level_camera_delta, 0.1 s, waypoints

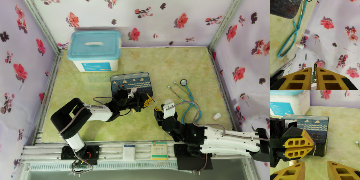R 125 777 339, -34 34 88, 94 5 35, 27. L 83 818 403, 93 20 30, 7 -91 40, 4. Camera 960, 0 87 49, 100 0 0

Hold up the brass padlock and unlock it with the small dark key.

R500487501502504504499 L499477504508497491496
